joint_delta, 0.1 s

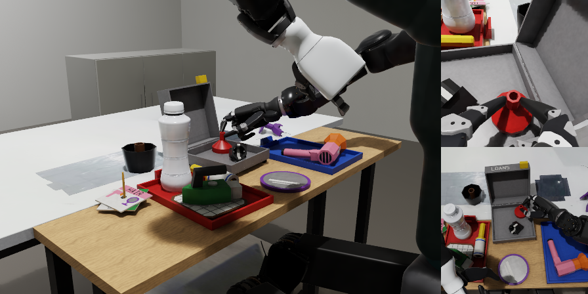R joints -70 -29 96 23 57 1 -22, 562 -5 63, 19 83 -53, 98 -17 9, 13, tips 20 75 203, 16 111 201, 3 69 135, -20 76 137, -43 84 138. L joints -115 49 -123 -34 112 5 45, 229 60 198, 24 -63 -74, -95 1 -32, 59, tips 5 75 186, 9 154 181, 20 97 133, 42 104 129, 65 111 125. Camera -164 746 349, 67 -68 -29, -72 -70 0

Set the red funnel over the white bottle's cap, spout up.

R489492496476507519491487l500500500 L500500500500500500500503t500500500i500500500l500500500
